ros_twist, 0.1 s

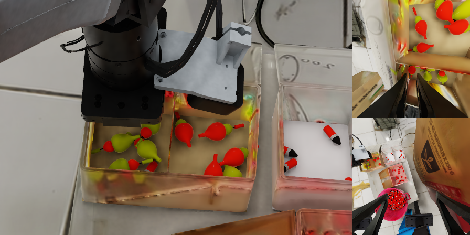R 279 -181 306, 45 -2 -89, -1 -100 1, 98. L 470 147 42, 25 2 -97, -93 -26 -24, 20. Camera 0 -3 703, 57 13 -81, 30 -95 6

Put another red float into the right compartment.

right_twist: {linear: {x: 0.000, y: 0.000, z: 0.000}, angular: {x: 0.00, y: 0.00, z: 0.00}}
right_gripper: {position: 0.098}
left_twist: {linear: {x: 0.007, y: 0.001, z: -0.020}, angular: {x: 0.00, y: 0.00, z: 0.00}}
left_gripper: {position: 0.020}
